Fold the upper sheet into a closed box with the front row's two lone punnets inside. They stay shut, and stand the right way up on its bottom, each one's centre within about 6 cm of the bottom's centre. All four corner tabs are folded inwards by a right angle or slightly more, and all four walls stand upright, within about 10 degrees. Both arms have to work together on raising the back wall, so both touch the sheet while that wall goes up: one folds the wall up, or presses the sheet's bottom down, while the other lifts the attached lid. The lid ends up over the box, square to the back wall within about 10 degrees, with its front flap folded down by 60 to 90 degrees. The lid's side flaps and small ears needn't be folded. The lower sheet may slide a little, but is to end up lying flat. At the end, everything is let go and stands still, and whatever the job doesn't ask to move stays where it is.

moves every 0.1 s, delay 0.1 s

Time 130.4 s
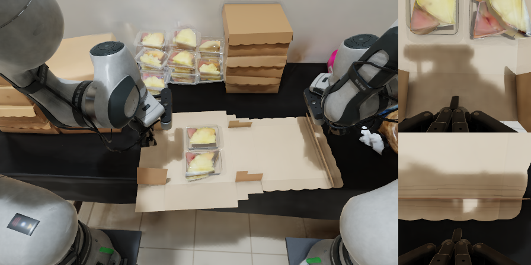C555 R606675372520598500496501600000e583516307 L460666358509600501506501400000e431509293

L498490491499502498500
L498491491499502498500
L498491491
L498491491
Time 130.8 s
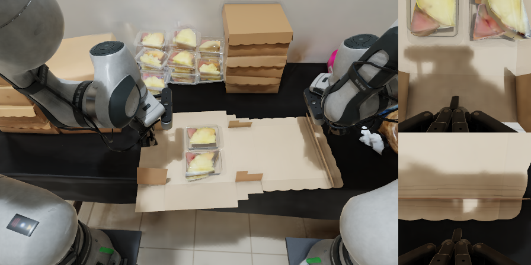C555 R606675372520598500496501600000e583516307 L460666358509600501506501400000e431509292

L497491492
L497493494
L498495496
L499498498
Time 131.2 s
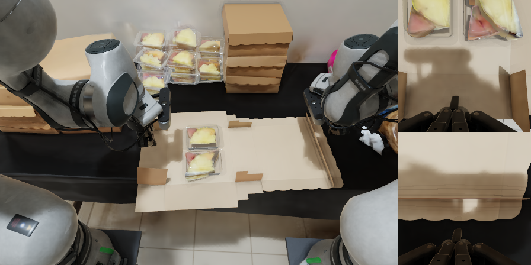C555 R606675372520598500496501600000e583516307 L459664356511599500504500400000e430508289

hold
hold
L501502501
L501502501
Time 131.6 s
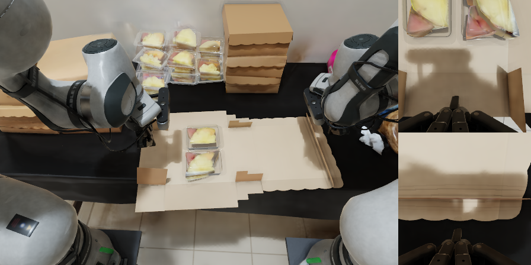C555 R606674372520598500496501600000e583516307 L459664356511599500504500400000e429508288

L501502501
L501502501
L501502501
L501502501
L501502501
L501502501
R496502500 L487507501500500497500
R492504500500500502500 L473513501500500494500
R489507501500500503500 L461517502501500492500
R491506501500501503500 L466515502502501495500
R491508501500501504500 L469519501502501496500
